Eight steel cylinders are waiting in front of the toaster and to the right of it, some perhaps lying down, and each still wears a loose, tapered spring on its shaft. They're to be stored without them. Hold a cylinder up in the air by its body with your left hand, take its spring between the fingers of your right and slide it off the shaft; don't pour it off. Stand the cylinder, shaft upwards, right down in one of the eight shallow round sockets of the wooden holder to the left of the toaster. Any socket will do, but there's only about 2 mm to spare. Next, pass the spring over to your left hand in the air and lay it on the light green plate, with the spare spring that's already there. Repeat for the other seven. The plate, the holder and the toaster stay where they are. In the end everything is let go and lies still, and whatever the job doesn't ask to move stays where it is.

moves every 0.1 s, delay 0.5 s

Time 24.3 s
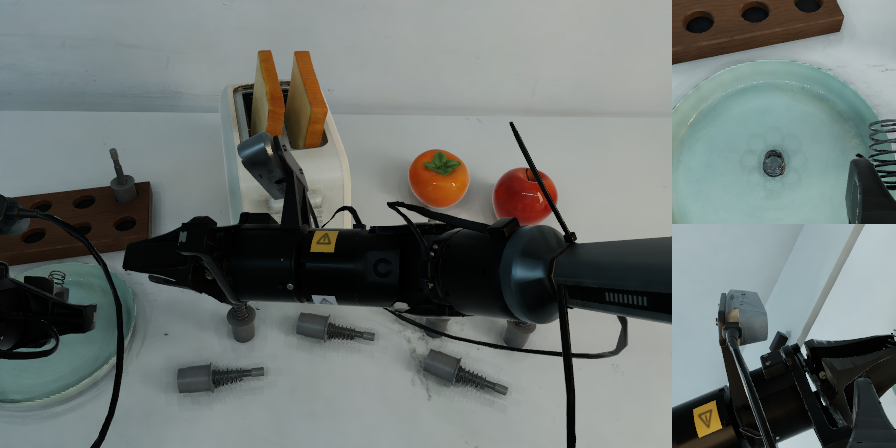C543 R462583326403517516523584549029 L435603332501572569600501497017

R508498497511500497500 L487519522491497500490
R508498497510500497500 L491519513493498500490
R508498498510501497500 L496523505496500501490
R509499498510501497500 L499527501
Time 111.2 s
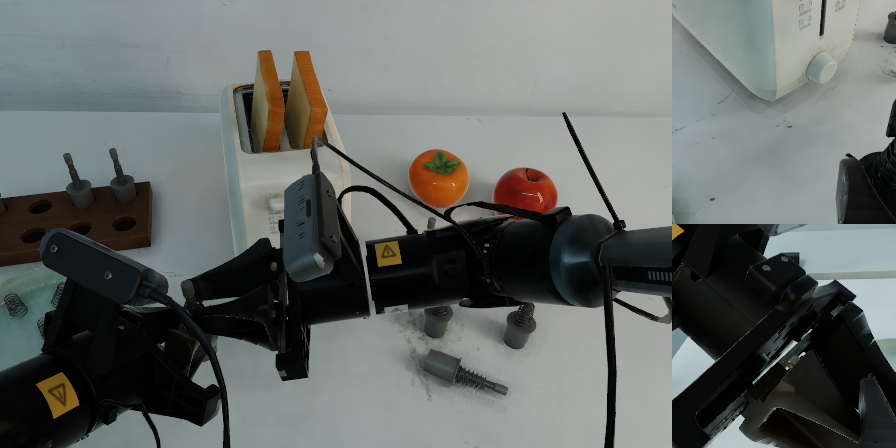C543 R472587318402518493494502600018 L474595321540552576588502452025

R499496501498501499506
R500489501
R501480501
R502471500
R501463500
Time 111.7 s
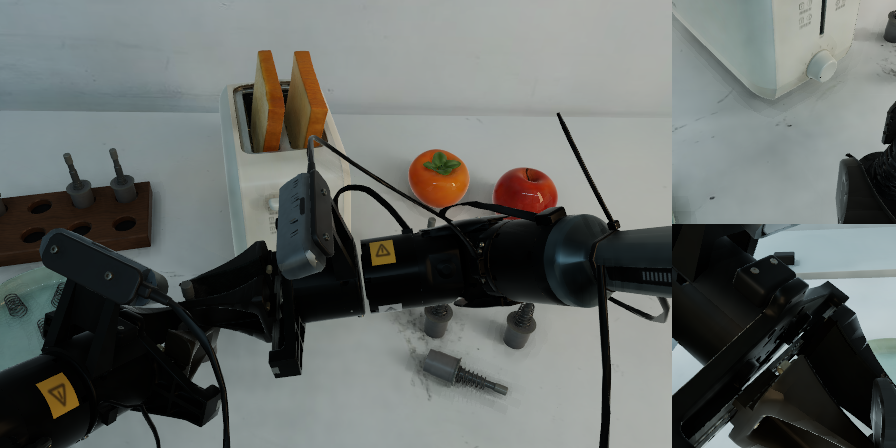C543 R472587319402519494495503600014 L474595321540552576588502453025

R501458499 L500503499
R501457500 L500504499
R502459501 L500504499
R502472502 L493504502499498501490
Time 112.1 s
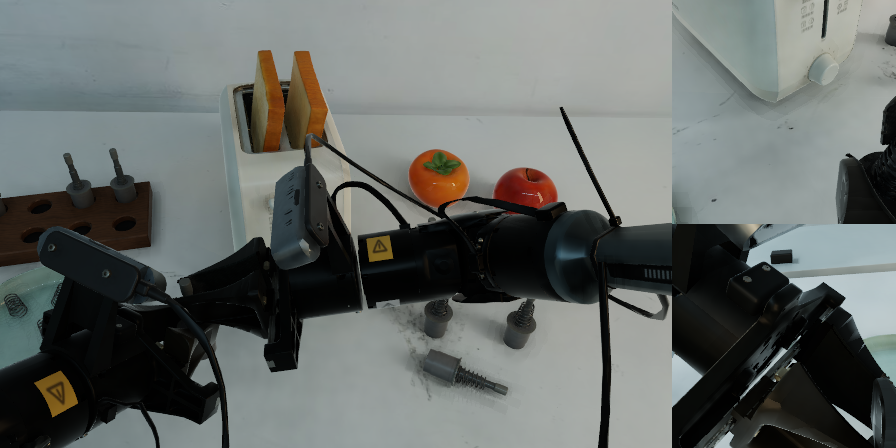C543 R471585319402521495496506600013 L474594321540550577588502453025

R503485502 L486504506499495501490
R501494502499502500500 L474505510498491501490
R499496502496503500500 L465507513497488502490
R497497504492504500500 L460509513495486502490
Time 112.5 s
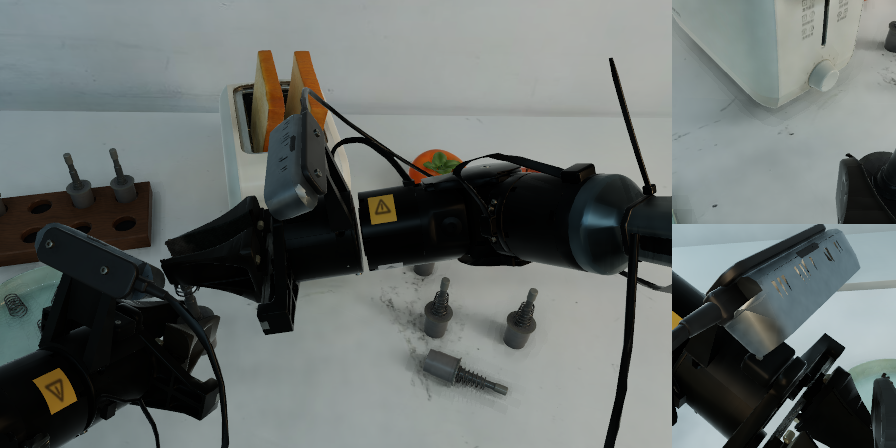C543 R471573319402519494495506600013 L474594321540550577588502453025

R496498505489505501500 L459511512494486502490
R495499508487506502500 L462511518494486502490
R495501509485507502500 L465511523494486501490
R495503510484507501500 L469510529494488502490
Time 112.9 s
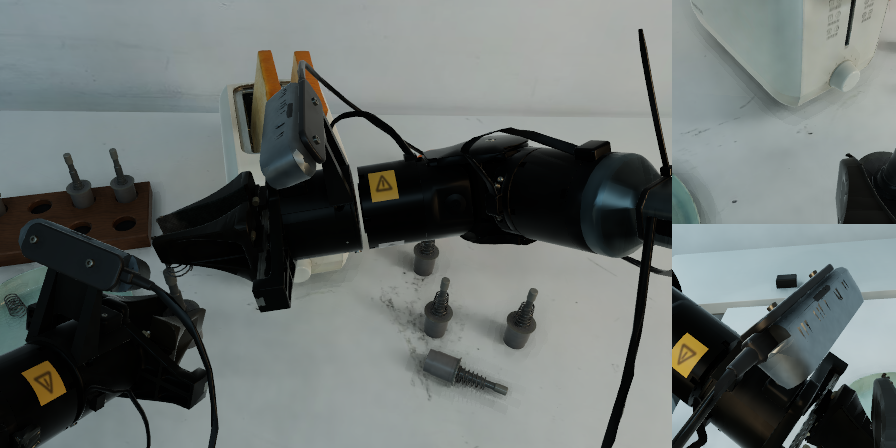C543 R470571319402519494495507600013 L467594324533551580592502461025

R495503510484507501500 L470509531494489501490
R495504510484507501500 L471508532495490501490
R494503510484507502500 L472508533495490500490
R495503511484508502500 L474509533495492501490
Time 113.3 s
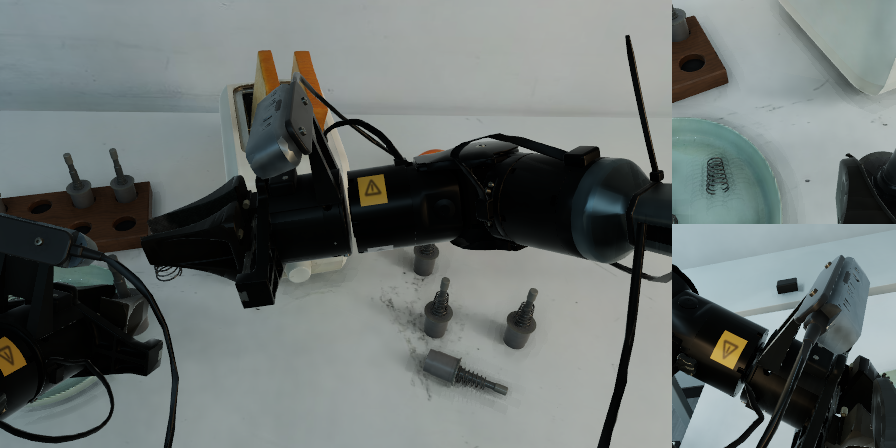C543 R468571319402518495499521598013 L455597330519555581597502476025

R495503510484507502500 L474508533495492500490
R496504510484507501500 L474508532495492500490
R496506510484507501500 L473508533496492500490
R496506510484507501500 L473508533496493501490
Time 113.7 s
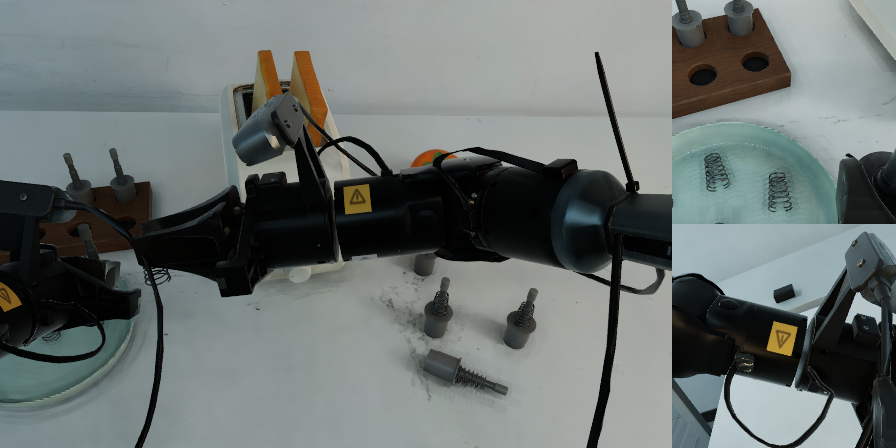C543 R466573321401517498505538592013 L445598341509559580599502488025

R496506510484507502500 L473507532496493501490
R496506510484507502500 L473507532496493500490
R495505510484507502500 L473506532496493499490
R495506510484507502500 L472507531496494499490
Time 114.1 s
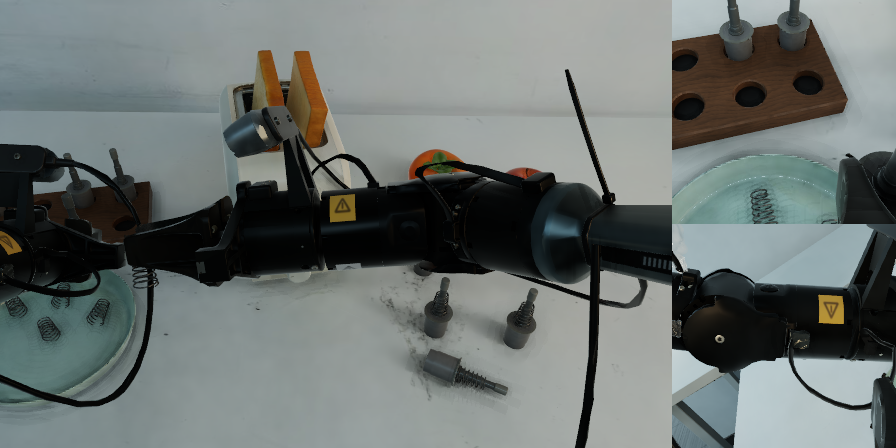C543 R463576322401516502511555583013 L437600352502562578600501497025

R494505510485507502500 L472507531496494500490
R494505510485507502500 L471508530496494500490
R493504510485507502500 L471509529496494499490
R496501509490505502500 L480507518497496500490
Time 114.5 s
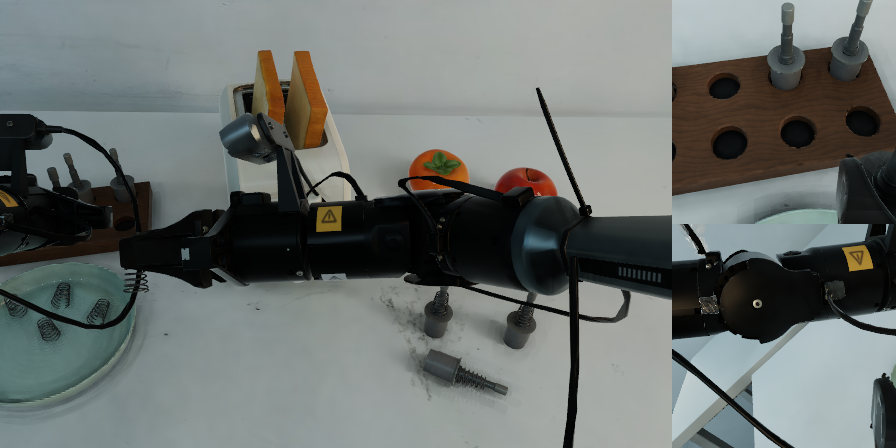C543 R461579324401516506515569570013 L428601364496564577600502504025

R497501509492505501500 L482508516497497500490
R498500508493504501500 L484508516498497500490
R497500508493504501500 L483508517498497500490
R499499507495503501500 L486507511
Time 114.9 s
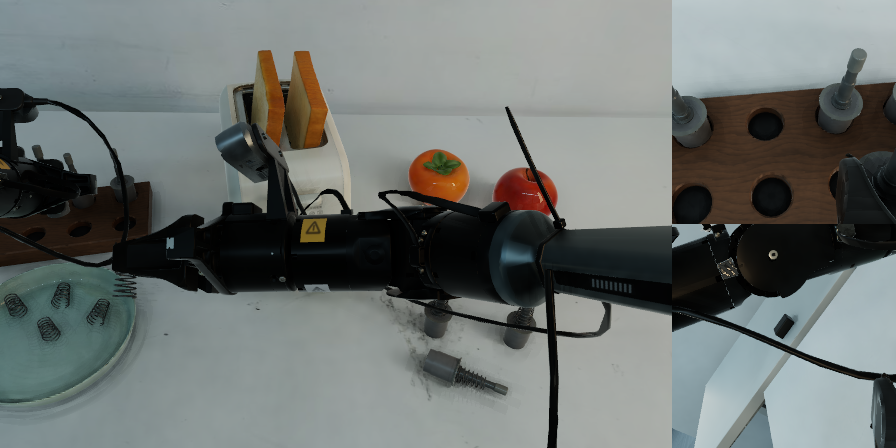C543 R458582325402516509518581556013 L419603375491566574599502511025

R499498507496503501500 L489507508
R500498506497503501500 L491507507
R500498506497503501500 L491507507499499500490
R500498505498503501500 L492506506
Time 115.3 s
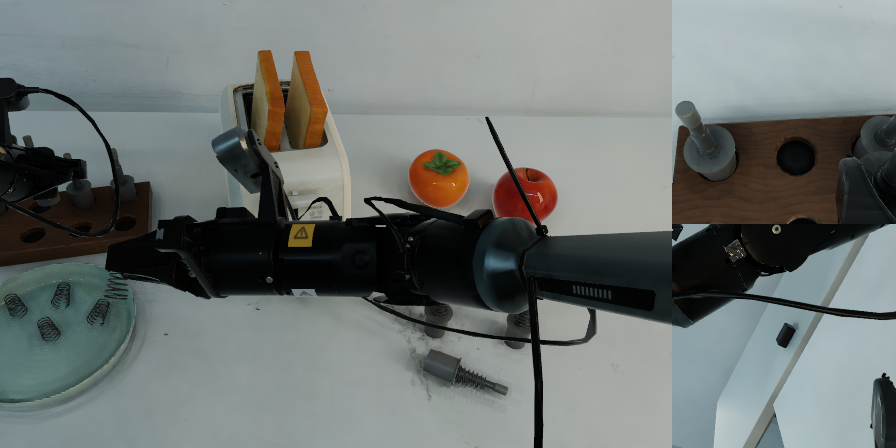C543 R457583327402516511520586547013 L414605381489567573599502514025

R500498506498502501500 L493506505499498499490
R500497506498502501500 L493505505
R501497506498502501500 L493505505
R501497505 L493505504
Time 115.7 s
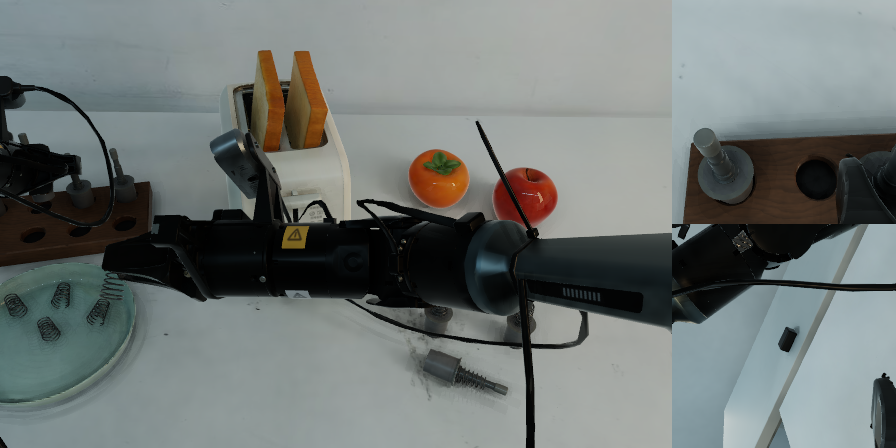C543 R456584327402517512520588542013 L411607384488568573599502515025

R501497505 L495504502
R501497504 L497503500
R502496504 L498502499
R502496504 L498502499
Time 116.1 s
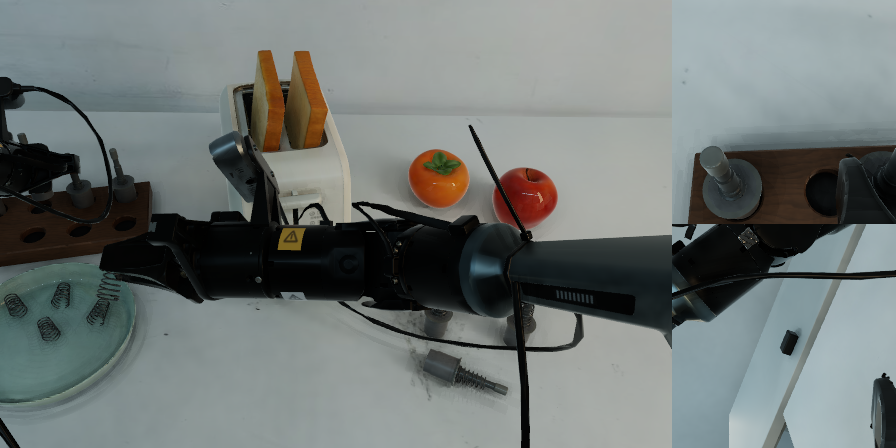C543 R455584328402517513520590539013 L409608386487568572599502516025

R502496504 L498502499
R502497503 L498501499
R502497503 L499501499
R502497503
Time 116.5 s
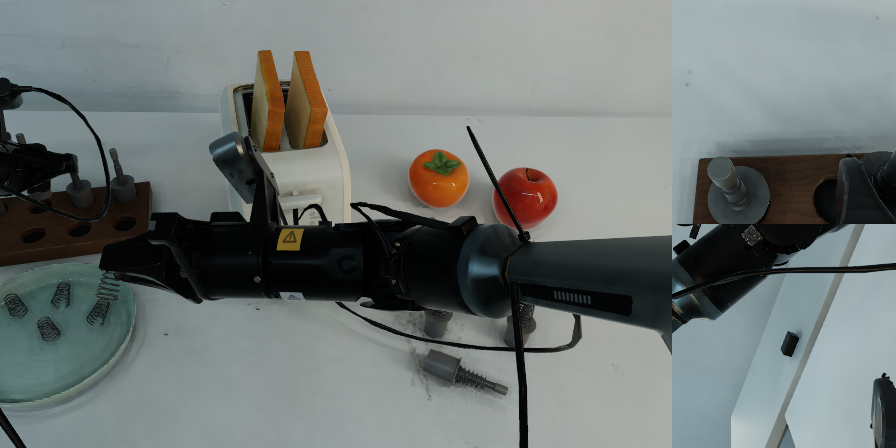C543 R455585328402516513520590538013 L409609387487568572599502516025

R501497502
R501498501
R500498500
R500498500
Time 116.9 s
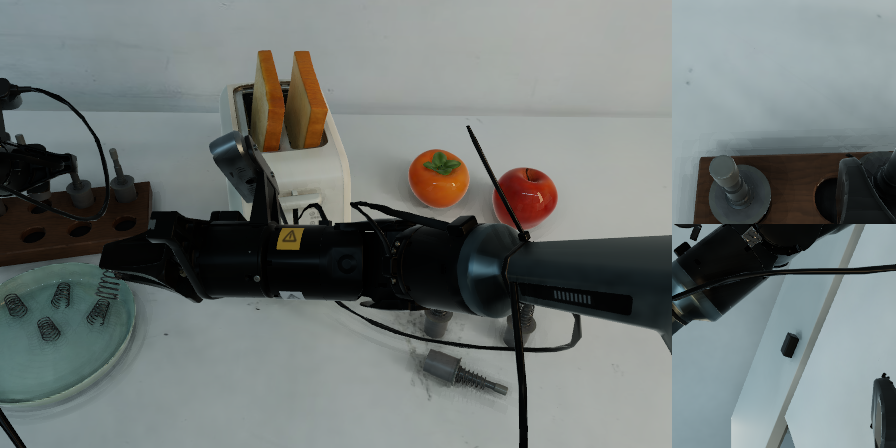C543 R455584328402516514520590538013 L408609387487568572599501517025

R500498500
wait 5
L496505502499499500490
L493510503
L494509502
L495510501
L496509501
L497506502
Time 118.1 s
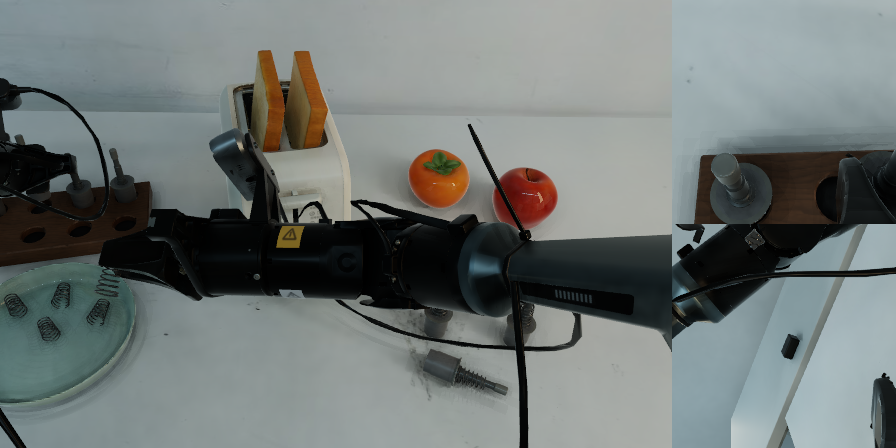C543 R455584328402516514520590539013 L408609387487568572599501517025

L499504503
L501505503
L501504504
L501503504
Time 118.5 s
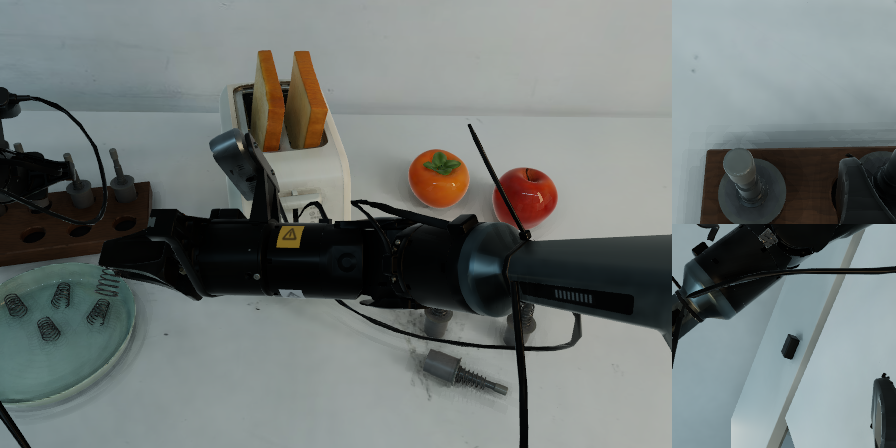C543 R455584328402516514520590539013 L406614387487570570598502517025

L501503504
L501503504
L501504503
L502505503
